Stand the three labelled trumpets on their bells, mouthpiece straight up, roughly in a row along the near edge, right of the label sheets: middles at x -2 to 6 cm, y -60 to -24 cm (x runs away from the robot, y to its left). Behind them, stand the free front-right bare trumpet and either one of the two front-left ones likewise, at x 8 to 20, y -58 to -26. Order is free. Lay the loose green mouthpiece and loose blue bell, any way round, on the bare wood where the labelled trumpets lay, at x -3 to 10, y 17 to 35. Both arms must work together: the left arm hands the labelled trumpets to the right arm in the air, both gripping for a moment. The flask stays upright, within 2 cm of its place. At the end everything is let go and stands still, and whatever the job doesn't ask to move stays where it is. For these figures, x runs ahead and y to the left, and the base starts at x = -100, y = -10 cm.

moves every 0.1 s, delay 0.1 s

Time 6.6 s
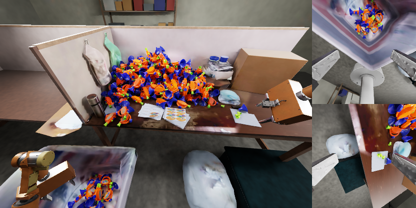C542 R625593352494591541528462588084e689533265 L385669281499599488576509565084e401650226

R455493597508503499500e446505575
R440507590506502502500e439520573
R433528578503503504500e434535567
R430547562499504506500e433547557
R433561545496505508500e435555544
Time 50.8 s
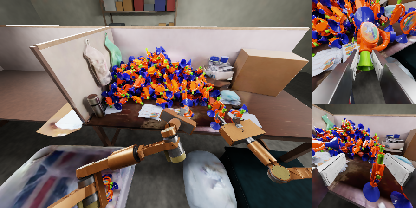C541 R591610355475498597594477524059e679567280 L537613355537555575585513449020e438613282

R444507509530480459500e470497534
R440510504534478456500e466491536
R444513500536479456500e465486535
R453514498536480460500e467483531
R467512498530484469500e473483523
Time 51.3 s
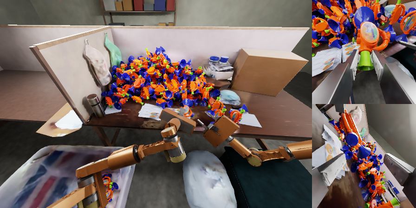C541 R562617356432482571535407511059e665564296 L537614356536555575585513449020e438613282

R481508500518490481500e483488514
R493501501507497493500e494494505
hold
hold
hold
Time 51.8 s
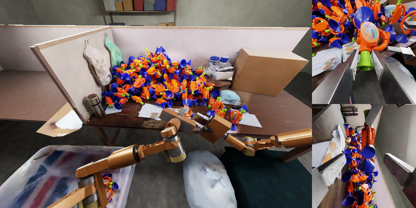C542 R558619357423484562518402497059e659560301 L537614356536555575585513449020e438613282

hold
R496498504
R492496507
R490495508
R490495509 Le492492513
R490495509 Le491490515
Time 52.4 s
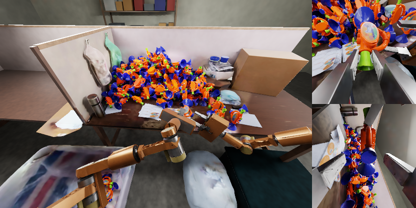C542 R554617359423484562518402497059e657560302 L537614355537556575585512449020e438613283

R490495509 L498498502
R493496506
R492497506
R490498508 Le492490513
R489497509 Le492489514
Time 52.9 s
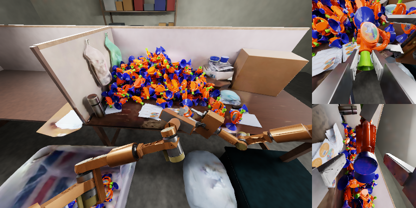C542 R549616363423484562518402497059e654560304 L537614355536555575585513449020e436611286

R492498506
R492498506
R490498508
R492498506 Le494491511
R497500502500500500460 Le495492510
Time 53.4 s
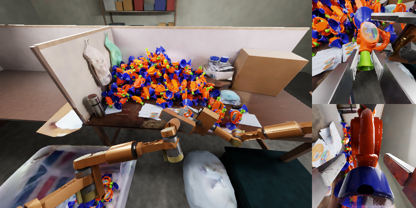C542 R545615367423484562518402497059e651560306 L537614355536555575585513449020e435609288

R499500500499501500460
R500500500499501500461
R500500501500500500471
R500500501500500500471
R500500500500500500471
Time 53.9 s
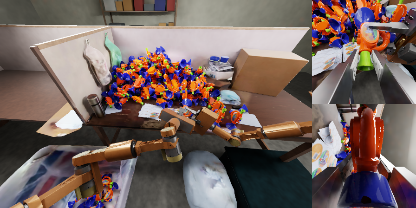C542 R545615367423485562518402497030e650560306 L536614356536555575586512450020e434608290

hold
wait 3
L501500499500500500516
L500500500500500500516
L500500500500500500509
hold
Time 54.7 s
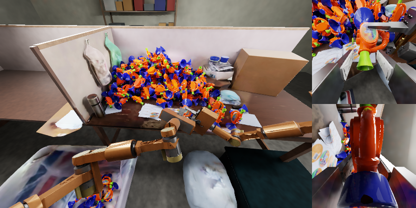C542 R545615367423485562518402497030e651559306 L536614356536555575585514449036e434607291

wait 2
R502490500 L498485492
R504481500 L496470484
R505473500 L496458480500500500523
R506468499 L497452477500500500523
R504480500 L499470486500500499507e504483510
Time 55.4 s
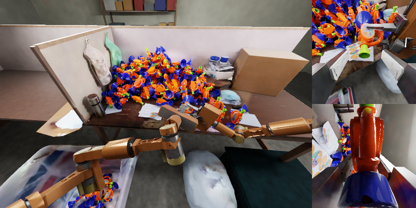C542 R547604367424484563518402497030e654554305 L534598348535556575585514450059e436603292

R501495501 L501493497e497491507
hold
hold
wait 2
R502500501497501502490e501501499
R507502504489503509490e504506498
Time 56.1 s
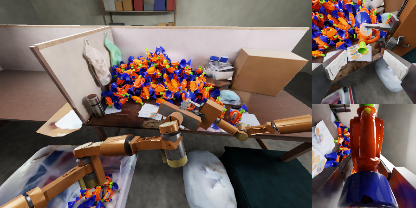C542 R547602368424484563519402498030e657552303 L535595347536555575585513449059e437600294

R513506507480507517490e506513495
R520511509473510524490e509518493
R528517509468512530490e511521491
R534523509465514534490e512522489
R537529506465516535490e513521487
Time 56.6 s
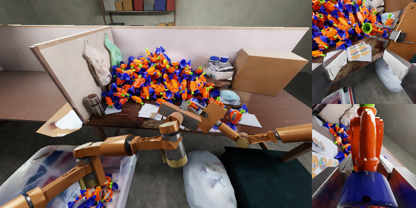C542 R559608372445490583565432535030e661560300 L535595347536555575585513449059e437600294

R538533503467517534490e513521487
R536535499471516530490e511517487
R532532496476515526490e510514488
R524526495482512520490e507510491
R514515496490507512490e505506494
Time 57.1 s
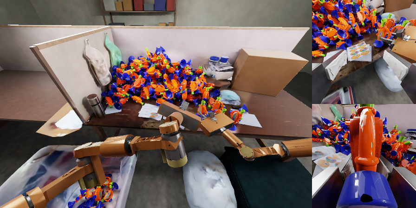C542 R576625372470512595595495530030e666568294 L535595347536555575585513449059e437600294

R505506498496502504490e502502497
hold
hold
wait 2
R500505500
R500511500
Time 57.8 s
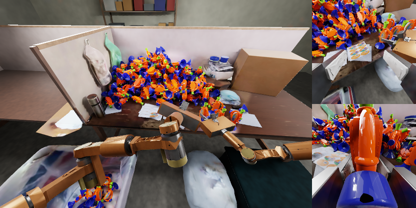C542 R577626371472514595596500529030e667569293 L535595347536555575585513449059e437600294

R500512500
R500509500
R500507500
R500505500
R500503500501501500523
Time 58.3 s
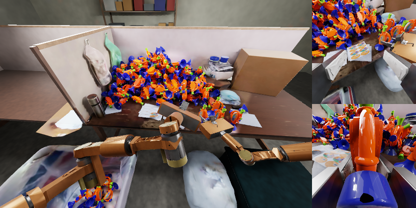C541 R577631371472514595596500529030e666572293 L535595347536555575585513449059e437600294

R500501500501501500523
R500500500500500500515
R500500500
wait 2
R503489492
R505479484
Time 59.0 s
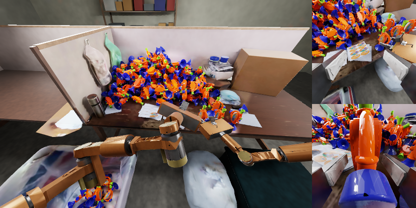C541 R578631370472514595596500528052e668569292 L534595347536555575585513449059e437600294

R511469483499498500500
R517461486498496500500
R525455492497493499500
R529452498496491499500
R527454499496491500500
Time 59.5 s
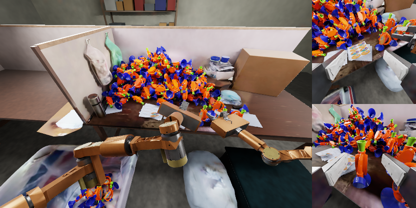C542 R587610363462519591592501538052e682555279 L535595347536555575585513449059e437600294

R529454500497493500500
R526460500497494500492
R520466499497493500492
R512480500499497500500
R505494501
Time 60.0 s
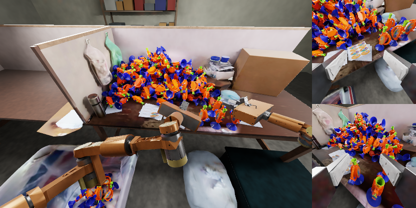C542 R598591363453523585588503548045e696541259 L535595346536555575585513449059e437600294

hold
hold
hold
L496501500e498503499
L486506499496498498500e495512494
L472514499492495497500e492524486
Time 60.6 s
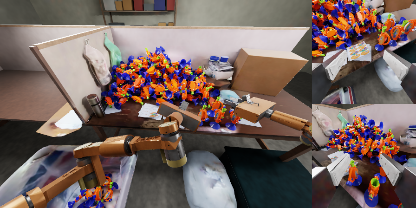C542 R598591363453523585588503548045e696541258 L532596346536556574586511450059e435604292

L457523499489492496500e489533479
L442533499485489494500e484541471
L428541497482486494500e482545464
L413551494480483495500e479547457
L403560487479482496500e477547451
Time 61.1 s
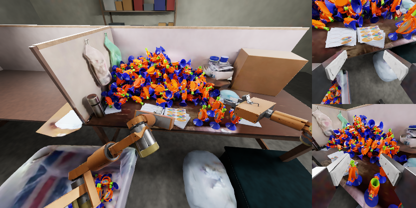C542 R598591363453523585588503548045e696541258 L499614346527573563595490471059e427623277

L397564480479480497500e476543447
L396566470479479498500e476538445
L398564460480480499500e477532445
L407557455482482500500e480526448
L422546456485485501500e483518456
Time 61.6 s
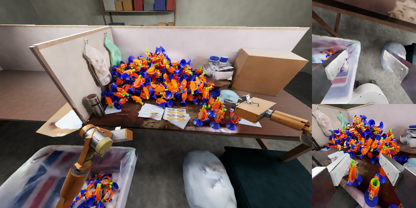C542 R598591363452523585588503548045e696541258 L445647330510592539598484512059e417641252

L442533463488488501500e487512468
L466519476493493501500e493506481
L488507491498498501500e498502492
L498501498
hold
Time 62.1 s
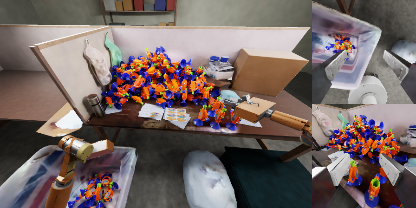C542 R598591363453523585588503548045e696541259 L428656320504596529596488524059e412646241

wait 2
B505501504
B510502508
B515503511
B518504514
B519504515
B519504515
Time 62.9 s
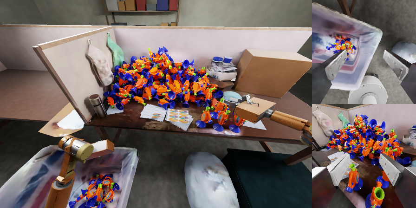C541 R596586365451523584587503550045e696535261 L427650319504596529596488526059e412640240

B518504515
B518504515
B518504514
B519504514
B519504514
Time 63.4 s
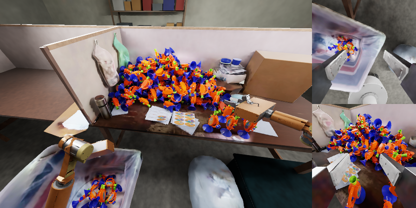C541 R597590369452523584587503549045e696540265 L428654324504596529596488525059e413644244

B519505515
B519505515
B519505515
B519504515
B519504515
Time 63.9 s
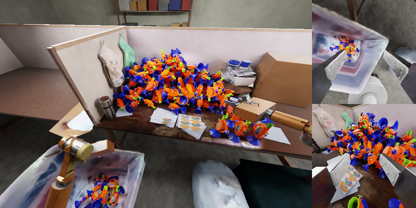C541 R598592361451523584587503549045e698541257 L429656316504596529596488526059e414646236

B519504515
B519504514
B514503510
B509502506
hold
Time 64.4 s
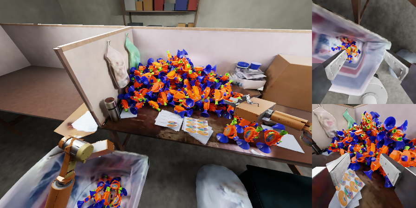C542 R593589366453523585588503548045e691539260 L423654323505596529596488524059e408644244

hold
hold
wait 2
R497499500500499500500e500500501
R489499499499496501500e498501504
R479500497499493502500e496502508
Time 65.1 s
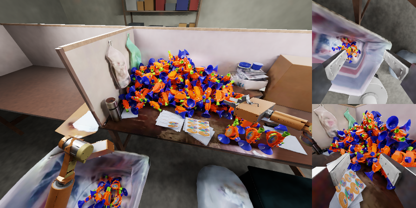C541 R594590361449524583586504551045e695539259 L427654317504596529596488525059e412644238

R469500496498491502500e494503513
R461502493497488501500e491503517
R454505490496486501500e489504521
R450508487495484501500e487506524
R449513483493483500500e485507525
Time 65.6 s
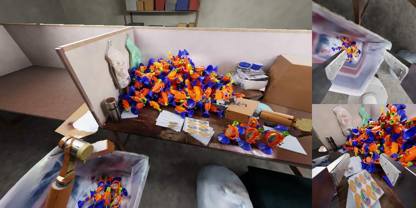C541 R572591356431526567571511569045e690541268 L427654317504596529596488525059e412644238

R450519482492483496500e482508527
R452524481491484494500e479509529
R456528481489485493500e477510530
R463532484490487490500e476513529
R470538488489491488500e474513529
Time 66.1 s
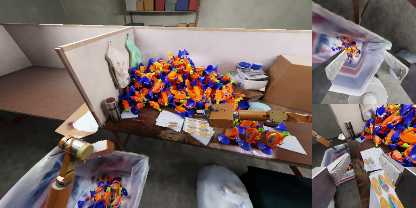C541 R549605347420545539551519584045e679546282 L427654317504596529596488525059e412644238

R477540493490494485500e471513529
R483540499490498483500e469513528
R488537507492502483500e467514527
R494535514493506482500e466514525
R498531519495509482500e465514523
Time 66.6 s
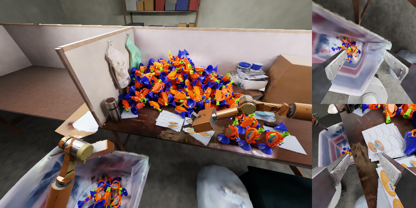C541 R542626348439574528557518580045e663553297 L427654317504596529596488525059e412644238

R500525524497512484500e465514521
R504519527499515485500e466514518
R506514528500517486500e466514516
R506508528501519488500e467513514
R507504527503519490500e468512512
